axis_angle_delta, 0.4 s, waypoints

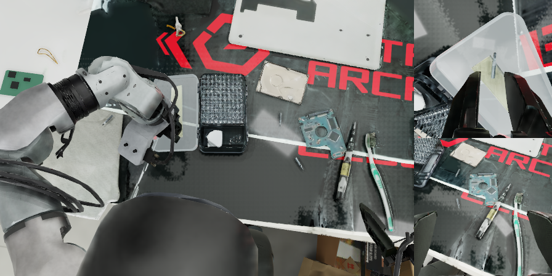R 173 -268 169, 73 38 -57, 41 -91 -7, 82. L 261 91 30, 1 -17 -99, 42 89 -14, 22. Camera 106 -5 692, 22 4 -98, 17 -99 0

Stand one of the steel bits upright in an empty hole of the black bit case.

right position: 0.0 0.0 0.0
left position: 0.2 0.0 -0.8; rotation: -0.90 -0.18 0.41 2.0; gripper: 1.6
